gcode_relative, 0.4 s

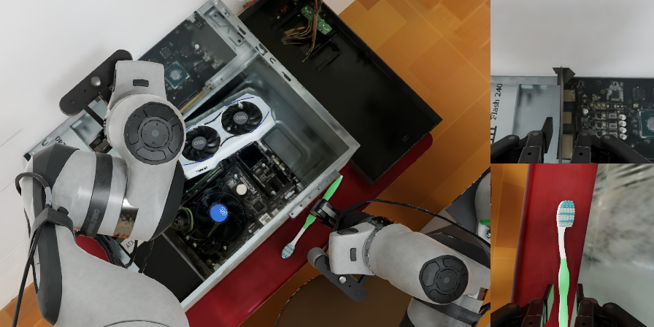R 225 -67 33, 52 5 -85, 84 17 52, 29. L 554 92 205, 41 0 -91, 2 -100 1, 30. Camera 209 137 1250, 15 -13 -98, -67 -74 0

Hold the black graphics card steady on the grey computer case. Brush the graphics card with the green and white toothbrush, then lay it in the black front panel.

T1 G91 G1 X4.7 Y0.5 Z-9.5 A0.0 B0.0 C-0.4 S29.8
T2 G91 G1 X0.0 Y0.0 Z0.0 A0.0 B0.0 C0.0 S30.3
